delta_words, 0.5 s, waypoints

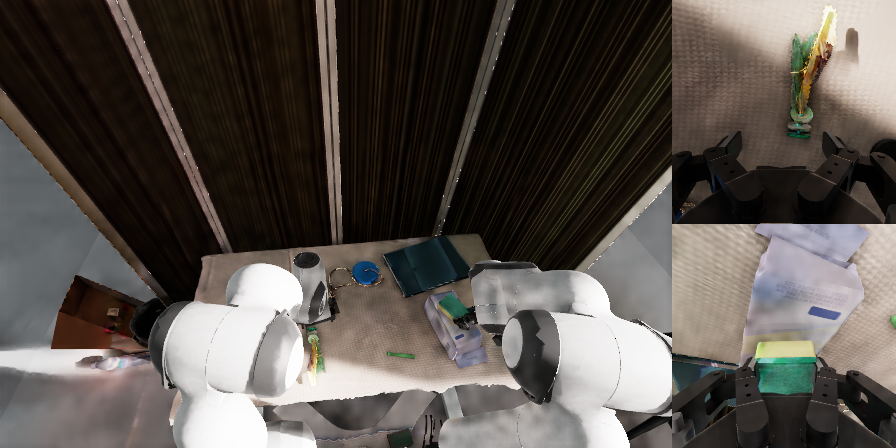R 391 1019 510, -30 87 38, -80 -2 -59, 46. L -83 1037 500, 3 100 -6, -96 1 -29, 85. Camera 1131, -2 74 67, 100 2 0

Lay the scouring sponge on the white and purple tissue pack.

R right 8 down 22 away 1 tipright 1 close 40 L left 20 down 2 near 1 tipaway 3 cw 5 tipleft 2 open 1
